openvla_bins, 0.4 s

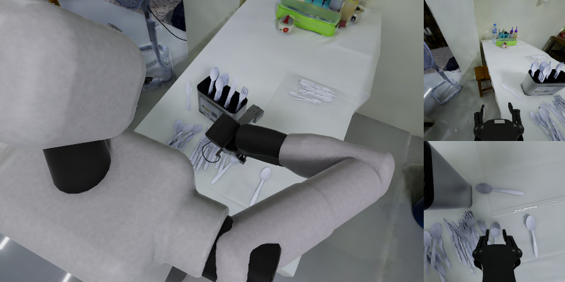R 81 52 914, 19 32 93, 73 58 -35, 39. L -251 -239 959, 55 -20 81, 75 55 -37, 70. Camera 839, 0 -52 -85

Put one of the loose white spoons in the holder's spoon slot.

129 133 136 128 129 129 108 128 128 128 128 128 128 255
